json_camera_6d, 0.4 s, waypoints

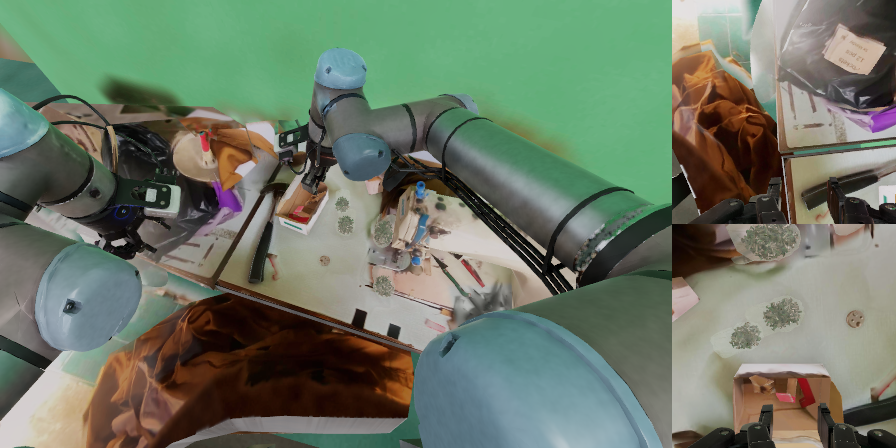R -46 -95 745, -18 44 88, -42 77 -48, 39. L -318 21 562, -1 36 93, 42 -84 33, 40. Camera 756, 0 -51 -86
{"right": {"position": [-0.046, -0.095, 0.745], "rotation": [0.888, 0.457, -0.044, -0.421, 0.772, -0.476], "gripper": 0.039}, "left": {"position": [-0.318, 0.021, 0.562], "rotation": [-0.908, -0.395, 0.142, 0.420, -0.845, 0.332], "gripper": 0.040}}

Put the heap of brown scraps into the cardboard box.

{"right": {"position": [-0.045, -0.096, 0.743], "rotation": [0.888, 0.458, -0.040, -0.420, 0.775, -0.473], "gripper": 0.039}, "left": {"position": [-0.318, 0.021, 0.562], "rotation": [-0.908, -0.395, 0.141, 0.420, -0.845, 0.331], "gripper": 0.039}}
